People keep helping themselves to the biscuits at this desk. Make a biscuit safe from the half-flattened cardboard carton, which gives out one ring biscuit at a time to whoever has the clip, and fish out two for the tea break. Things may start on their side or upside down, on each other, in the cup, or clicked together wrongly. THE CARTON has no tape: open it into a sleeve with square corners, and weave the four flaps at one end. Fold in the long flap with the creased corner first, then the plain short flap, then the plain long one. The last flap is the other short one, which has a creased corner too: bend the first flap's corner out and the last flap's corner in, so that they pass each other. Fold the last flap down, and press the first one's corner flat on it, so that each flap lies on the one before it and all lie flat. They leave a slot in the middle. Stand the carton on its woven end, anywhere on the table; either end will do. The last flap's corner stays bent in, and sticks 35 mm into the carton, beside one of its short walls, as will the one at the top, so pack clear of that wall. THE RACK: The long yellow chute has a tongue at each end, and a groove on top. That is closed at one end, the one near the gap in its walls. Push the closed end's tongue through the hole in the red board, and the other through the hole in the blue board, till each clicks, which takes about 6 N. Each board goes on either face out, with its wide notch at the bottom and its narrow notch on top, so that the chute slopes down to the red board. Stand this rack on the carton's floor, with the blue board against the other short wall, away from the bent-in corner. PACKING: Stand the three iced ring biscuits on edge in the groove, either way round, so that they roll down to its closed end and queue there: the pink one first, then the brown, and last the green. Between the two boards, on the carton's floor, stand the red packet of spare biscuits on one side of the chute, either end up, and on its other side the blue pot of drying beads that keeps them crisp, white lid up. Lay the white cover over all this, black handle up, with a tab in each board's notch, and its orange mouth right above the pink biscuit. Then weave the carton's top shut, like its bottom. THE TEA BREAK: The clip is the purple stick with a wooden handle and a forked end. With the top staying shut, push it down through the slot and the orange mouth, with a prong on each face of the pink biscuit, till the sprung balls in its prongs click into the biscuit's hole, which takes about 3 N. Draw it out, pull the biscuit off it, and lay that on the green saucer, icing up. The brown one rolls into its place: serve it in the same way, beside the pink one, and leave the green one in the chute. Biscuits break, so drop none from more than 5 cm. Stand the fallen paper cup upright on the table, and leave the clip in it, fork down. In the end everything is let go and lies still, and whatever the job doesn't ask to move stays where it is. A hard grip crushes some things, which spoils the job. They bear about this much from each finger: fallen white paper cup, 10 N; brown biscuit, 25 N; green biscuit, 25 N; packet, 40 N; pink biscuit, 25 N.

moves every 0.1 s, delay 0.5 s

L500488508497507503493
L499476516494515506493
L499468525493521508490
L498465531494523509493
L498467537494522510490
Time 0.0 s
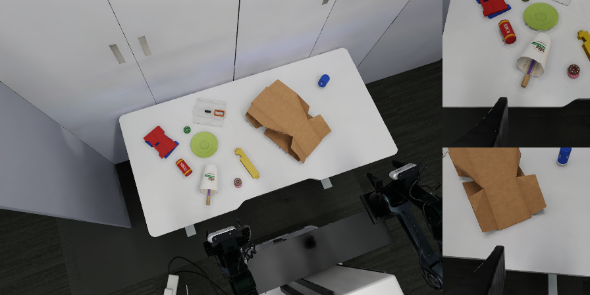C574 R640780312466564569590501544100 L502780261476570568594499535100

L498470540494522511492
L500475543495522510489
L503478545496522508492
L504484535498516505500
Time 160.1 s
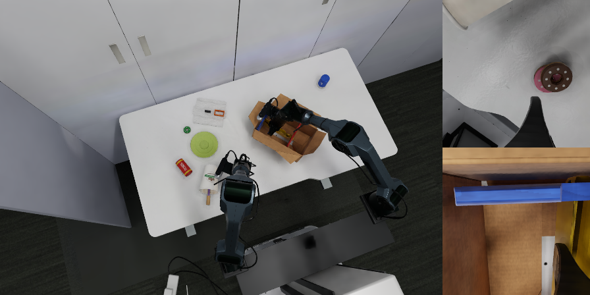C574 R558850376486599508552500586017 L519846313500600500541500591054

R496503498
R496503498
R497503499
R498502499
R499502498
R500502498
R500502498
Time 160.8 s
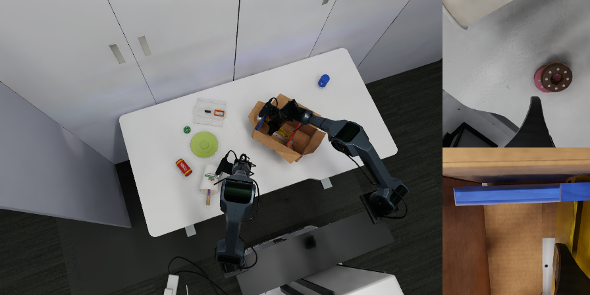C574 R557850376486599509552500586017 L519846313500600500541500591054

R501502498
R501502499
R501501499
R501501499
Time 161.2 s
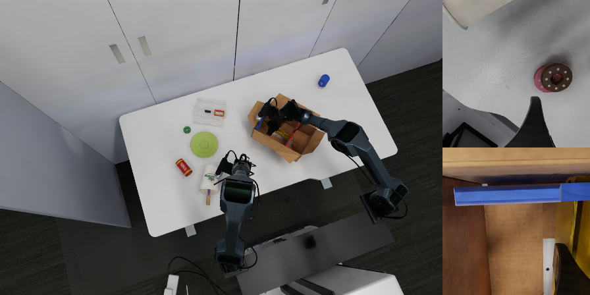C574 R556850376485598509552500586017 L519846313500600500541500591054

R501501499
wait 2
R501501499500500500514
R501501499500500500513
R501501499500500500510
R500496503
R499493506
R500494505
R500494505
R500494505
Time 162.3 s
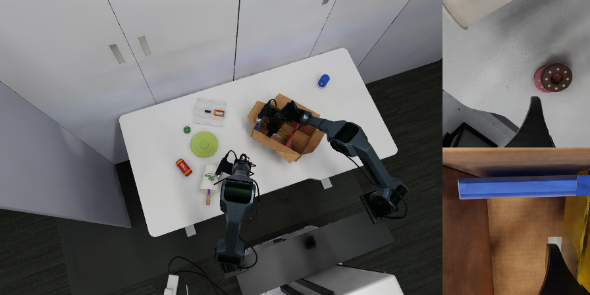C574 R557852374486599507551501586029 L519846313500600500541500591054

R500496503
R500498502
hold
hold
R502488500 L501514500
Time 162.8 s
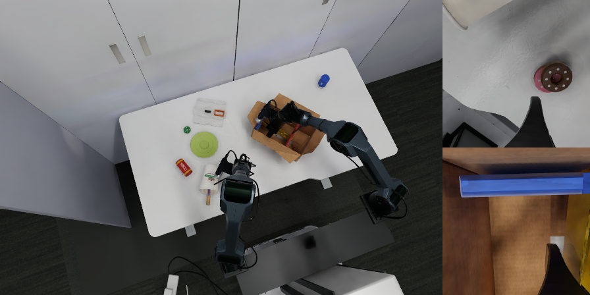C574 R556852374485599508551501586029 L519846313500600500541500591054

R504479499 L501525500
R504481498 L501523501
R506482497 L500517502
R508485495498500497500 L500512503
R509486494497500497500 L500510502
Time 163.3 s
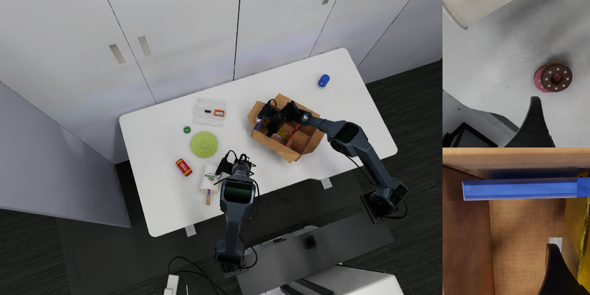C574 R556851375485598508551501586029 L519847313500600500541500591054

R507489494498500498500 L501508501
R506495495 L500508501
R505500496 L500509502
R504502497 L500509501
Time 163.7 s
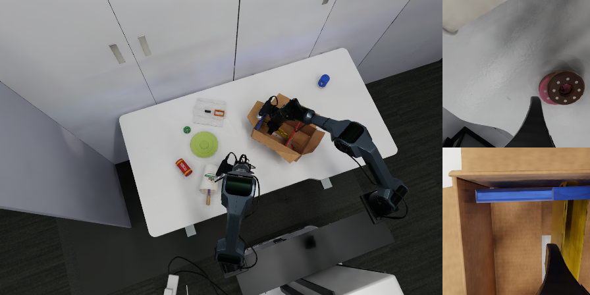C574 R556843376483598510551500586029 L519854313500600499542501591054

R504502497 L500509501
R503502498 L500509501
R503502498 L500509501
R503502498 L501507501
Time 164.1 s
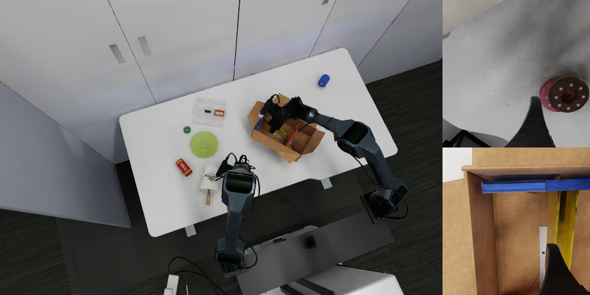C574 R557839375483598509551500586029 L519857313500600499543501590054

R502502498 L501504501
R502501499
R501501499 L500500501501499499495
L500500501501499499495
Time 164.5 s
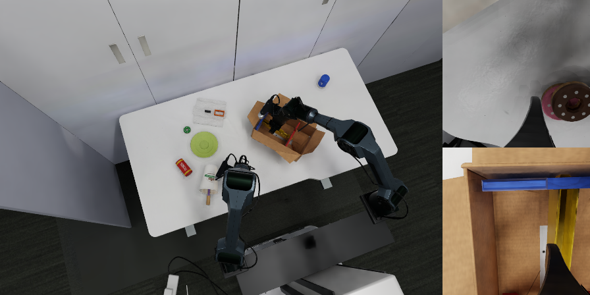C574 R557839375484598509551500586029 L519859313500600499543501590054

L500500500501500500492
L500500499500499500492
L500500498499499500492
L500500498499500500492
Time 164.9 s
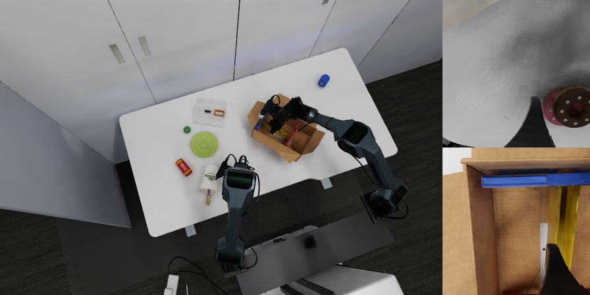C574 R558839374484598509551501586029 L519861313500600500542500591053

L500500498499500500492
L500500498500500500492
L500500499500500500492
L500500499500500500492
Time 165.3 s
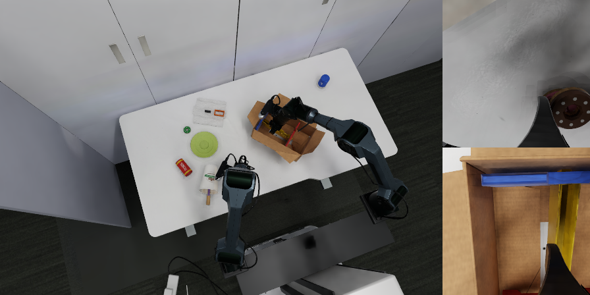C574 R558840374485598508551501586029 L519861314500600501542499591042

L500500498499500500495
L500500498500500500495
L500500499500500500506
hold
